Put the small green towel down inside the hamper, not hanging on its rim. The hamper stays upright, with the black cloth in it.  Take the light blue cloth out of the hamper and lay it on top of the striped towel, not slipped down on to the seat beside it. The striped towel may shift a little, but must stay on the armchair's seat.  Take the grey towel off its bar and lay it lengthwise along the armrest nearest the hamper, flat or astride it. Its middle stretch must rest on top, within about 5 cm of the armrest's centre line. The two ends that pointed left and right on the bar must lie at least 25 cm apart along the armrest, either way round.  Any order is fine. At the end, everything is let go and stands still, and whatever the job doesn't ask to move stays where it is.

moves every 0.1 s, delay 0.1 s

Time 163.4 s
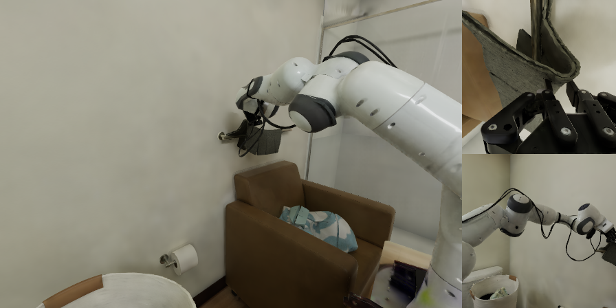C514 R526524544479559578459422547026e559491380

R497519480497497498490
R495518482497497498490
R494517483497497498490
R493516483497497498490
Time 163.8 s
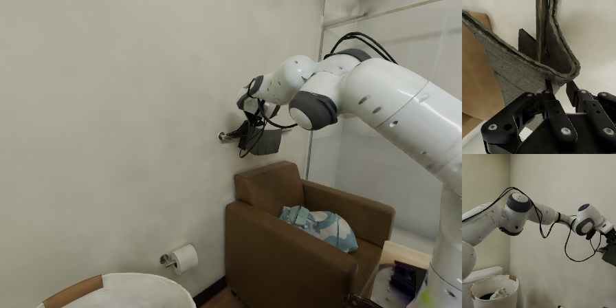C514 R527525543479559578459422548026e559490379

R493516483497497498490
R492515484497497499490
R491515485497497499490
R491514486497497499490
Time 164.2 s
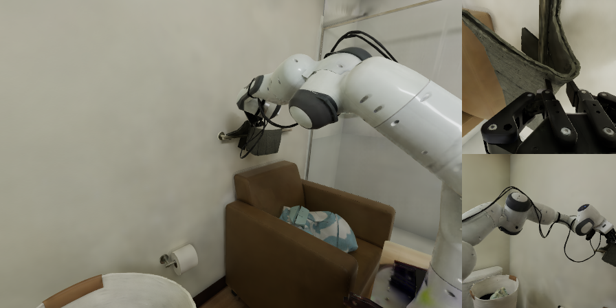C514 R528526542479559578458423547026e559489379

R491514487497498500490
R490514487497498500490
R490513487497498500490
R490513487497498499490
R490513487497498499490
R490513487497498499490
R490513487497498499490
R491513487497498499490
R491513487497498499490
R500500500500500500490
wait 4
R500501501500500500520
R499502502500500500520
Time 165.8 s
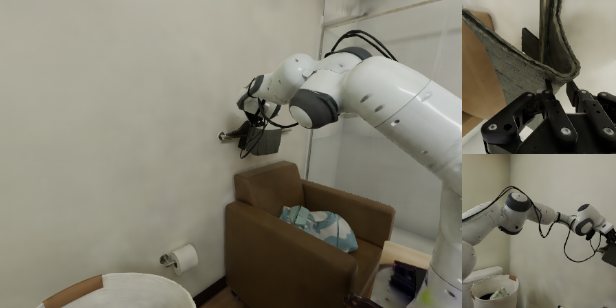C514 R528526542479559578458423547029e559489379

R499505505500500500520
R499507508500500500513
R500509512
R502510515
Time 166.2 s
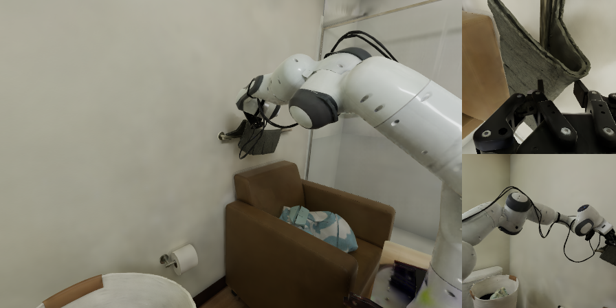C514 R526526542478559578458422547046e559490379

R503511514
R504513514
R504515514
R504516513
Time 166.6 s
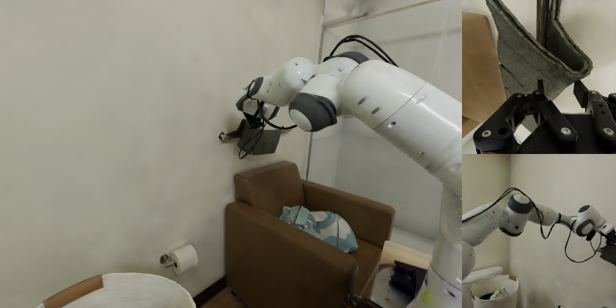C514 R525526544478558578458422546046e559491381

R504517513
R504518513
R504518511
R505518509
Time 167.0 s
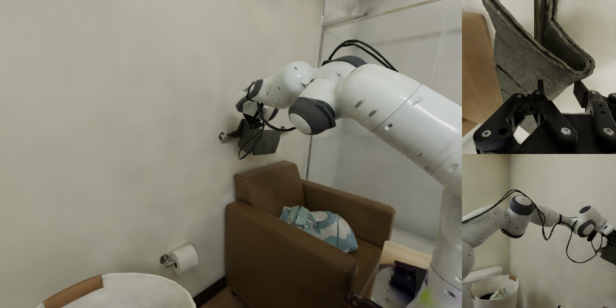C514 R525527546478557579458421545046e560493383

R505518507
R506518506498502499500
R506518506497502499500
R506517505497502499500
